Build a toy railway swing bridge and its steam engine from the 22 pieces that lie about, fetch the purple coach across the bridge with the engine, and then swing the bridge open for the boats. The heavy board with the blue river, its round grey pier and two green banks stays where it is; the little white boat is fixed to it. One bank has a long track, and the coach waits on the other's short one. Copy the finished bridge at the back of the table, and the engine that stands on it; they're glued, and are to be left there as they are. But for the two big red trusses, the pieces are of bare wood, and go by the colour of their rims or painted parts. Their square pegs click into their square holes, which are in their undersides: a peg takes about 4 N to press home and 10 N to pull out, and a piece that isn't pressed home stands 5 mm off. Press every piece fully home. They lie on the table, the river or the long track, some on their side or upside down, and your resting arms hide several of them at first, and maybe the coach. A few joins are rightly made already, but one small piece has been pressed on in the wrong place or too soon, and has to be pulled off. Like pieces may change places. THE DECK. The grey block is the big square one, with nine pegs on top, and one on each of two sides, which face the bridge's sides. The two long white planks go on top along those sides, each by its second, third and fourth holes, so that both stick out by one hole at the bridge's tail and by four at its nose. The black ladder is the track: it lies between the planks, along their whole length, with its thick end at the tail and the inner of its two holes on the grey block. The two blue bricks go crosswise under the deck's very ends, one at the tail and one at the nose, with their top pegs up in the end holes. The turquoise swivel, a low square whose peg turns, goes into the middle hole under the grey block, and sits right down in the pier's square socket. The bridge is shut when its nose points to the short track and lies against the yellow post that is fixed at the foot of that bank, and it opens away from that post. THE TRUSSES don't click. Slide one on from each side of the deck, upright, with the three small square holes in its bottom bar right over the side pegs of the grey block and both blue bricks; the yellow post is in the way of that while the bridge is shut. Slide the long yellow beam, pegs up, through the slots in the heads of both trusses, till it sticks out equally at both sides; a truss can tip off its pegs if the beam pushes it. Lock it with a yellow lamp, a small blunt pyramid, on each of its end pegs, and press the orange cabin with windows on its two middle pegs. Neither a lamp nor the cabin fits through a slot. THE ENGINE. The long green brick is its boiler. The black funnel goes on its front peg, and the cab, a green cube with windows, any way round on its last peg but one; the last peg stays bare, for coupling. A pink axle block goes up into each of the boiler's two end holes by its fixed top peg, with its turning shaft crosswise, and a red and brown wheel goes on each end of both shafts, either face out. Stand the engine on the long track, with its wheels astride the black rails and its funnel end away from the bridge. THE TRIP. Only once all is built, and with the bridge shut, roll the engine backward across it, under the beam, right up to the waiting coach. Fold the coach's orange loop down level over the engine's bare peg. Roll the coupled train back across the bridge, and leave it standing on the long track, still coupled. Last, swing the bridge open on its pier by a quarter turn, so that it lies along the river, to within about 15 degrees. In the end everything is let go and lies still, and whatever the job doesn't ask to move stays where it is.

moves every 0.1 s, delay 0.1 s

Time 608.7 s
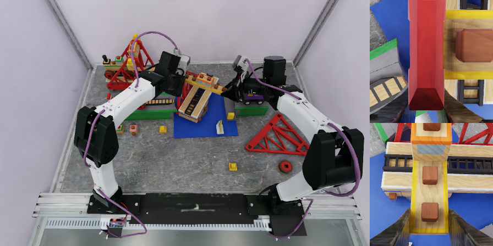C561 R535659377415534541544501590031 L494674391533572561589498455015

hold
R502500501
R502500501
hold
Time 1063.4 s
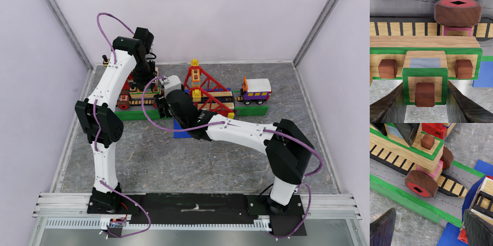C561 R479662369453530583587504549060 L460668388499595532600500502031

hold
hold
hold
hold
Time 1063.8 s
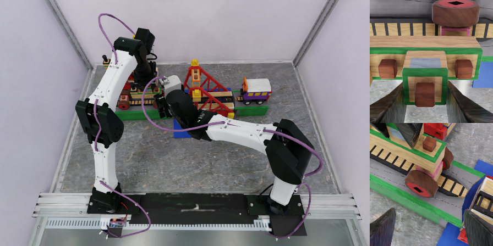C561 R479662369453530583587504549060 L461668388499595532600500501031

hold
L498501501
L496503501
L496503501501499500490
L497502501
L498501501
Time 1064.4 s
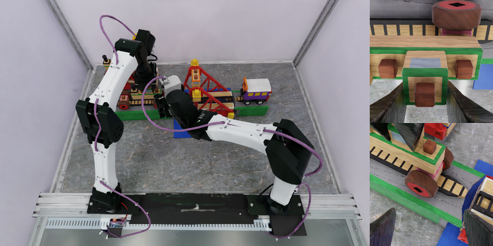C561 R479662369453530583587504549060 L461670388499595532600500501031

L498500500
L498498500
L498499500
L498498500
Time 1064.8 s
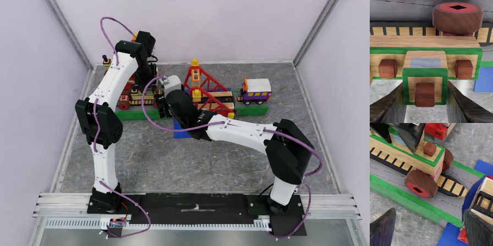C561 R479662369453530583587504549060 L461671388499595532600500501031

L498498501
L498498501
L498498501
L498498501
L498498501
L498498500
L498498500
L498499500
L498499500
L499499500
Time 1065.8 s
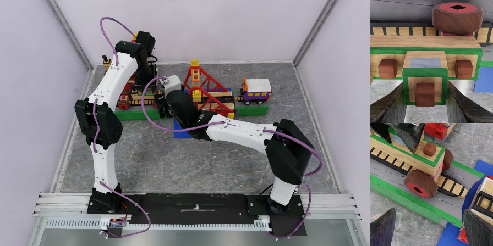C561 R479662369453530583587504549060 L461671388499595533600500501031

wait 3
L500501500
L500503500
L500508498498500500490
L500511497497500501490
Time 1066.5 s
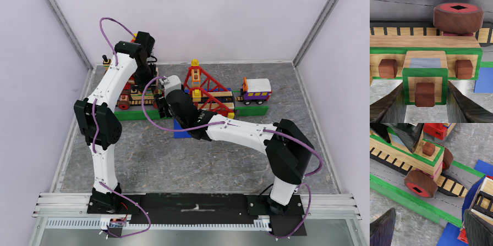C561 R479662369453530583587504549060 L460671388499594533600500502031

L500513497496500501490
L499515495495500501490
L499518494493500502490
L499520493492500502490
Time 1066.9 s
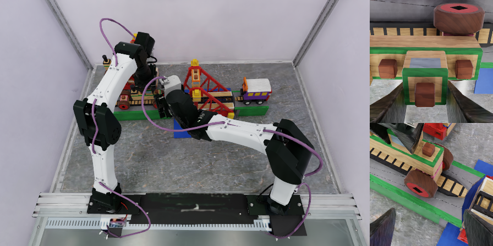C561 R479662369453530583587504549060 L460671388499594534600500502031

L499522492491500502490
L498524491490500503490
L499524491490500503490
L498524491490500503490
L498523491490500503490
L498523491490500503490
L499524491490500503490
L499523491490500503490
L498523491490500503490
L498521491491500502490
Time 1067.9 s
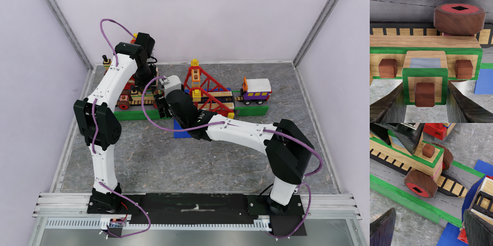C561 R479662369453530583587504549060 L460672388499594533600500502031

L499518492492501502490
L499518492493501502490
R506478498499501500500 L500506495495500501490
R512457497498501499500 L500495498498500500490
R518437495498502498500 L497478495499500500490
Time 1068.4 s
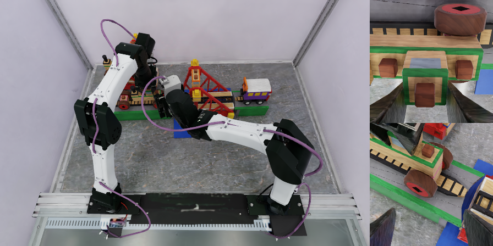C561 R479661369453532582587504548060 L460672388499595532600500502031

R524423493498502498500 L494462493501500500490
R541429488495504496500 L480452479
R555445484492506492500 L468445466
R563476481488506489500 L463453478
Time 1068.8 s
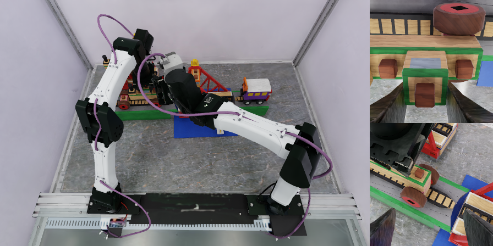C561 R483638369454531583588504547060 L457668386497596528600502503031

R563498480487506487500 L465457497505502499490
R559511480486506488500 L473464517507503498490
R555517480486505489500 L486485521507504498490
R553519480487505491500 L496508514503505498490
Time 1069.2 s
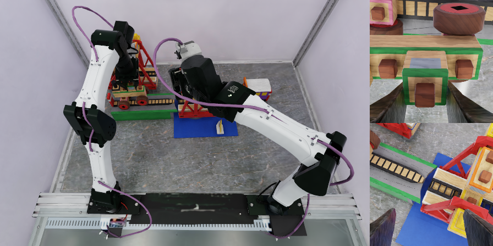C561 R500632366463542583591500541060 L444659385494595530600504507031

R553520479487505492500 L502521506501505498490
R552525478487504493500 L506506509506505497490
R549528478486503494500 L507487515512504496490
R547531479486503494500 L507478518515503496490
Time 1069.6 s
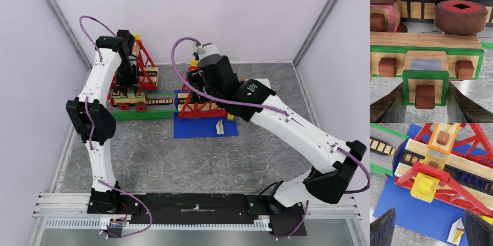C561 R515635362472551581594497534060 L443669384494598520600506505031

R545532479486503495500 L506478513512503496490
R543533479486503496500 L506479509510502497490
R542534478486502497500 L506478508510502497490
R542533478487502498500 L505478507510502497490
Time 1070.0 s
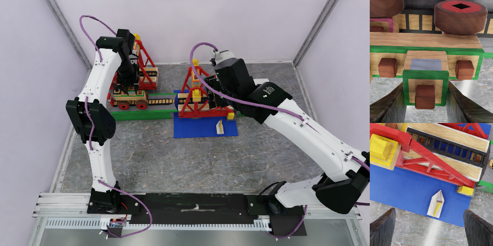C561 R529642359480561577596495529060 L443670386494597524600505504031

R540533478487502498500 L504479506509502497490
R539533478487502498500 L504484503506501498490
R538534479487501498500 L503492501503501499490
R538536479486501498500 L502501501
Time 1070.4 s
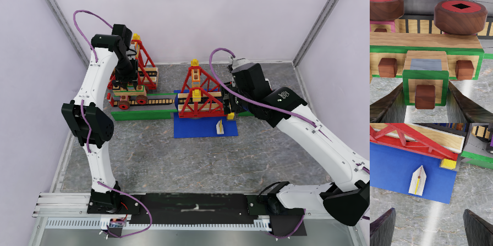C561 R543649355485568572597497523060 L443664388496595532600503503031

R537537479486500498500 L502504502
R535537479487500499500 L502504502
R534538479487499500500 L501504501
R533539478487499500500 L501504501
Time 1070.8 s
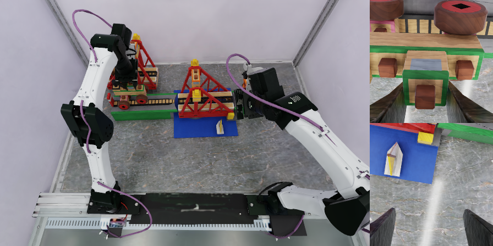C561 R555658352491575565599498516060 L444663388497595532600502503031

R506533483495495500500 L501504501
R479529487502490499500 L501504501
R467520492506489499500 L500504501
R461511501511490500500 L500504501
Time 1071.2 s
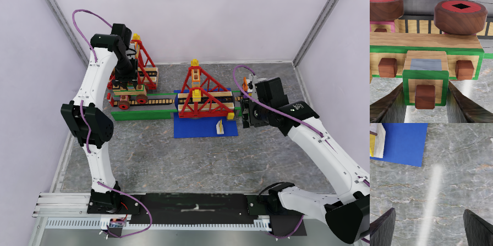C561 R558667347490579560598498519060 L444663388497594533600502503031

R463504507515494500500 L500504501
R459504509517496501500 L500504501
R454504508517495502500 L500504501
R456504510517497502500 L499503501
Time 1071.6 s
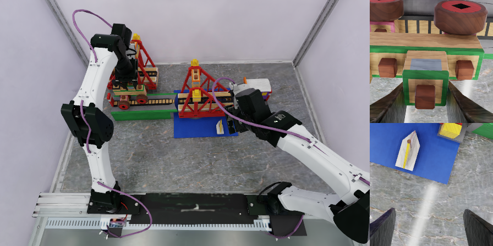C561 R545669348483571568595494530060 L444664388497595532600502503031

R456506512517498502500
R456508511516498502500
R456507511516498503500
R456505511517498504500 L500498500
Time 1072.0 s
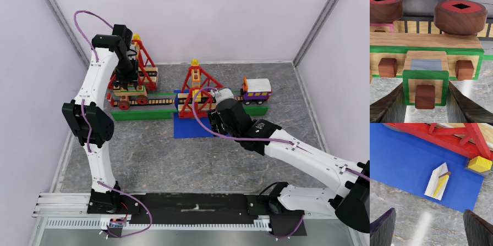C561 R530670350477560577593489536060 L444665388497595532600503503031

R455504511517498505500 L500498500
R455504510517498506500
R455504509517497505500
R456503509517497506500
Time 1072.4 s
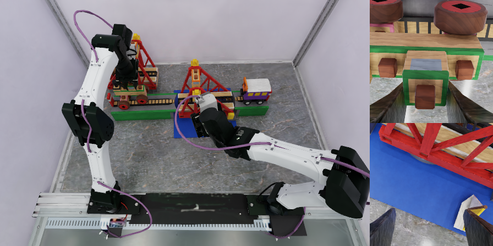C561 R515671352471547583592488538060 L444664388497595532600503503031

R455502508517496506500
R456501508517496506500
R455499507516496507500
R455496506516497508500
